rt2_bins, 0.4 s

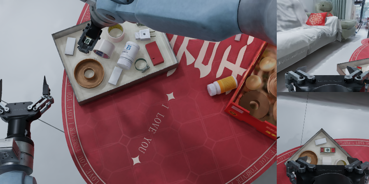R 599 10 158, 25 23 -94, 78 -62 5, 103. L 534 198 127, 94 -17 -29, -18 -98 -1, 104. Camera 164 7 1101, 26 -7 -96, -26 -97 0

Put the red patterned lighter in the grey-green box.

1 128 128 128 128 128 128 0 128 128 128 128 128 128 0
